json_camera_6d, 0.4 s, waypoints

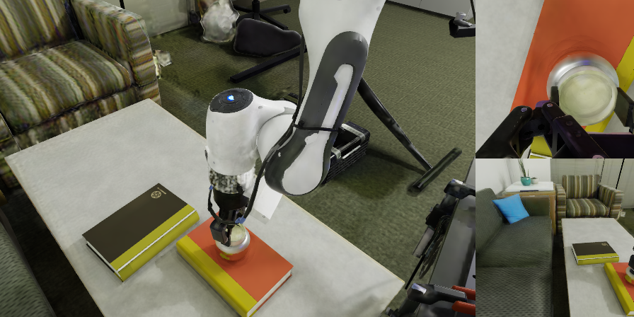R -12 165 785, 0 75 66, -45 59 -67, 58. Camera 756, 0 -76 -66
{"arm": {"position": [-0.012, 0.165, 0.785], "rotation": [0.894, 0.294, -0.338, -0.448, 0.588, -0.674], "gripper": 0.058}}

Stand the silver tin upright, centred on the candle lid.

{"arm": {"position": [-0.011, 0.164, 0.785], "rotation": [0.895, 0.293, -0.337, -0.446, 0.585, -0.677], "gripper": 0.017}}
